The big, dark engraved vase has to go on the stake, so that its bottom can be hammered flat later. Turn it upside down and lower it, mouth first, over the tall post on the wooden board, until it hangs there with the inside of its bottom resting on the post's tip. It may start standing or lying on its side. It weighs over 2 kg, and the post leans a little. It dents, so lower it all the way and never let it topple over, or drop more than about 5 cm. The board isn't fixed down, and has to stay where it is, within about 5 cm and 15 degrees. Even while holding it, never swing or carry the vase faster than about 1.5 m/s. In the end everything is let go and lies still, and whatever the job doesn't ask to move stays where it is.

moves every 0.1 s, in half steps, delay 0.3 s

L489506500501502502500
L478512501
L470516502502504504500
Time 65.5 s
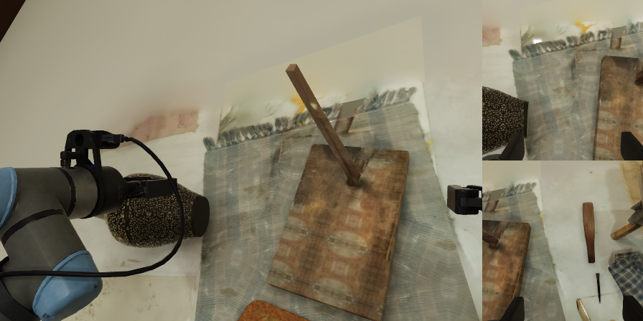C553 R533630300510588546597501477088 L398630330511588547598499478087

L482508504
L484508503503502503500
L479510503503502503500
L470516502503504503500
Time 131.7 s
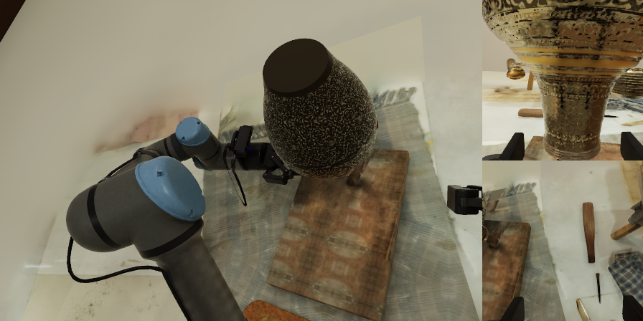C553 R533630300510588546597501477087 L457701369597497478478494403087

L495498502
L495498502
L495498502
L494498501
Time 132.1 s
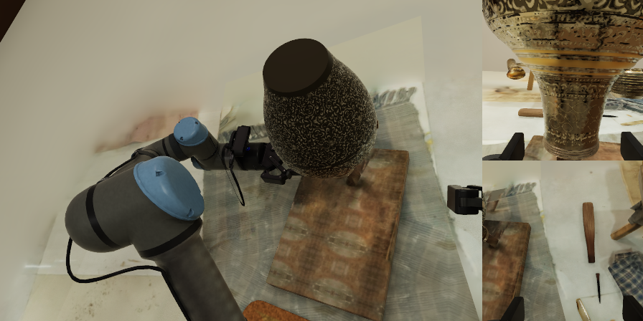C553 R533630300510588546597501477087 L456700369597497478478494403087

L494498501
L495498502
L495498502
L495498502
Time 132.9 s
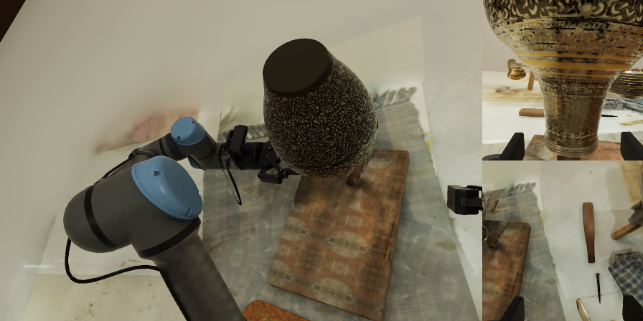C553 R533630300510588546597501477087 L454700370597497478478494403087

hold
hold
hold
hold
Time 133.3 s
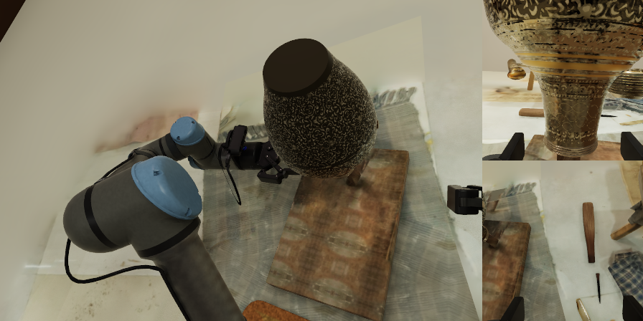C553 R533630300510588546597501477087 L454700370597497478478494403087

hold
hold
hold
hold
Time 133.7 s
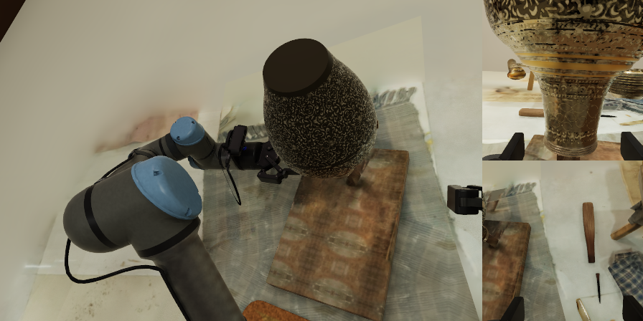C553 R533630300510588546597501477087 L454700370597497478478494403087

hold
hold
hold
hold
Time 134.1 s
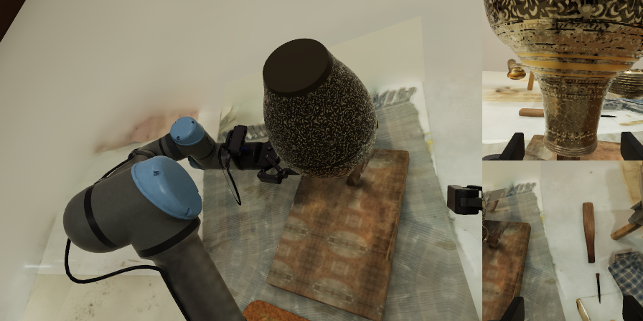C553 R533630300510588546597501477087 L454700370597497478478494403087

done
